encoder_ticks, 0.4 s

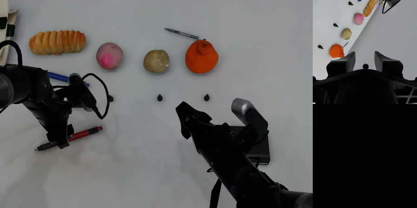R joints 58 94 -27 45 -45 44, 277 -40 222, 82 44 -37, 9 53 85, 41. L joints -13 110 -56 -1 39 55, 309 237 83, 3 -2 -100, 91 41 2, 45. Camera -1 6 841, 44 2 -90, 0 -100 -3
2705,3117,1736,2560,1535,2544,41,1902,3296,1406,2036,2491,2668,45

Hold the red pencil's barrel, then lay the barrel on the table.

2747,3194,1739,2591,1437,2586,40,1894,3337,1393,2040,2480,2690,44
